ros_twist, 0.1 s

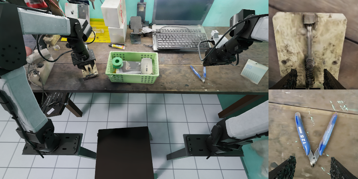R 342 -355 95, 32 3 -95, 10 -100 0, 45. L 369 237 26, 7 3 -100, 37 -93 0, 34. Camera -79 -7 551, 52 1 -86, 1 -100 0

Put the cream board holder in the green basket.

right_twist: {linear: {x: 0.000, y: 0.000, z: 0.000}, angular: {x: 0.00, y: 0.00, z: 0.00}}
right_gripper: {position: 0.045}
left_twist: {linear: {x: 0.003, y: -0.006, z: 0.004}, angular: {x: 0.00, y: 0.00, z: 0.00}}
left_gripper: {position: 0.034}
